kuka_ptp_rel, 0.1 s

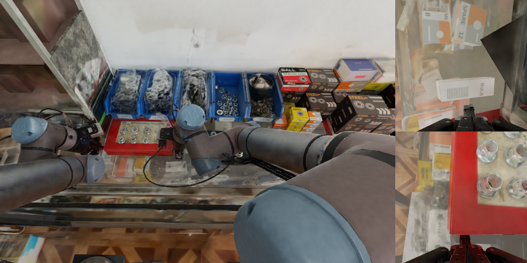R joints 115 -67 117 -155 -83 115, 456 82 24, 17 21 -96, 98 1 18, 0. L joints 90 -79 139 -169 -102 90, 455 392 27, 31 -21 -93, 95 1 32, 0. Camera 77 1 759, 54 0 -84, 1 -100 1

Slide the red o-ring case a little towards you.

R: PTP_REL {A1 0.11, A2 0.07, A3 -0.05, A4 -0.03, A5 -0.03, A6 0.11}
R: GRIP(0.3)
L: PTP_REL {A1 -0.18, A2 -0.02, A3 0.06, A4 -0.07, A5 0.06, A6 -0.17}
